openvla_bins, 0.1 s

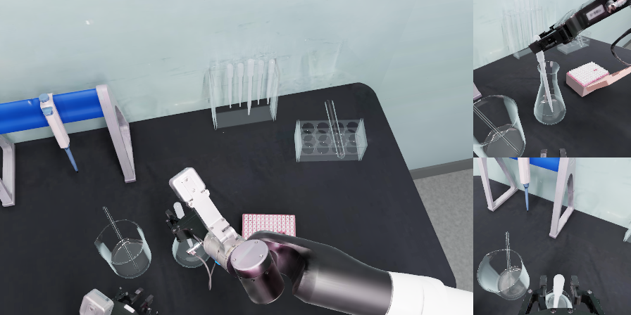R -104 99 972, -54 -29 79, 76 -56 32, 33. L -180 270 989, 47 -41 78, 85 47 -25, 17. Camera 1103, 0 -48 -88

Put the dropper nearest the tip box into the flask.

128 128 128 128 128 128 134 128 128 128 128 128 128 62
